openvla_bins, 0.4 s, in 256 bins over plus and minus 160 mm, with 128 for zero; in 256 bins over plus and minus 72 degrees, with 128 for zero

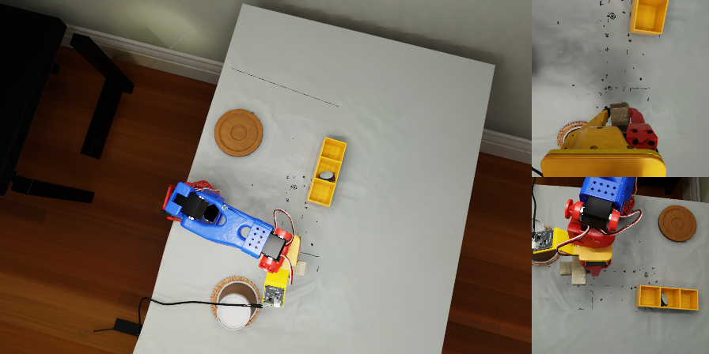R 40 134 672, 12 19 97, 97 16 -16, 25. Camera 800, 0 -14 -99

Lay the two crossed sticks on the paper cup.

82 186 103 121 143 179 0
